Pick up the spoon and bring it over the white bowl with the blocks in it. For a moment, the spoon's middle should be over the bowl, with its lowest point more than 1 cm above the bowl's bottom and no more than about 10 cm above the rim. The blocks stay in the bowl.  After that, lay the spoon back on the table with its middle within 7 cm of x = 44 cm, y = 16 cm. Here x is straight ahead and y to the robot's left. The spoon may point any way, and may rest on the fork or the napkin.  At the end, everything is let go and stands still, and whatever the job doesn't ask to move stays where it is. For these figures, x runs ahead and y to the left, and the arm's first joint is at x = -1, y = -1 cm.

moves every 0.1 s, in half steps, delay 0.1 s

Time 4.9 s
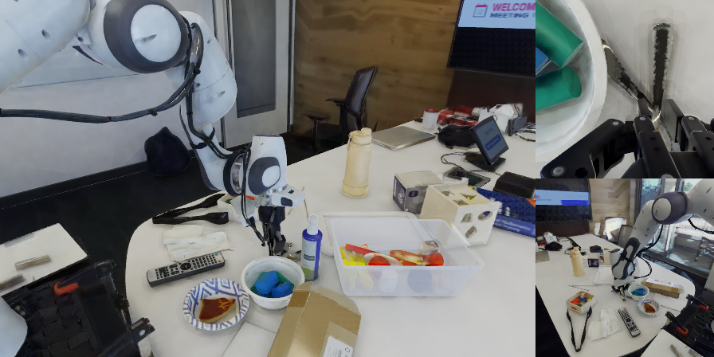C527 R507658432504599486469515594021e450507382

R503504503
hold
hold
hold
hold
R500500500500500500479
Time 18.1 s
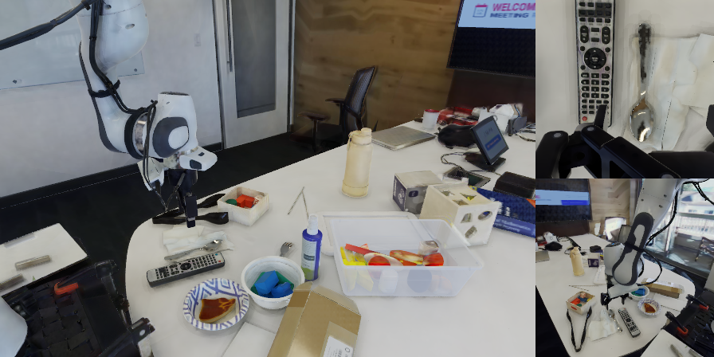C527 R446631440497600498455501589087e425473379

hold
hold
R501504502
R501504504
R501504504
R501504504
R501504502
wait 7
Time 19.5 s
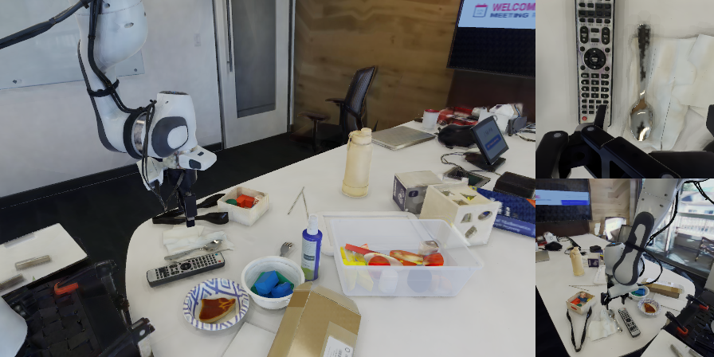C527 R446631440497600498455500589087e425473378

hold
hold
hold
hold
hold
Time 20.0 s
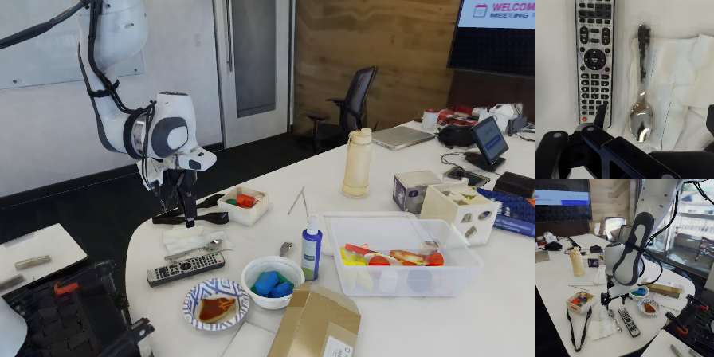C527 R446631440497600498455500589087e425473378

hold
hold
hold
hold
hold
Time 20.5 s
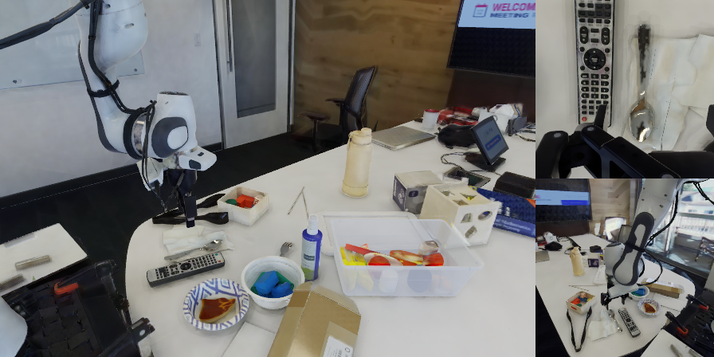C527 R446631440497600498455500589087e425473378

hold
hold
hold
hold
hold
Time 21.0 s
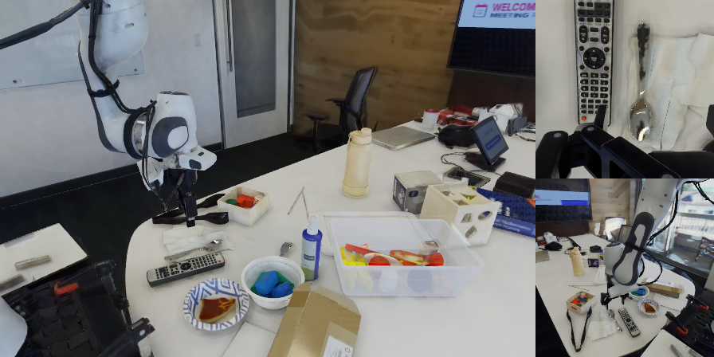C527 R446631441497600499455500589087e425473378

done
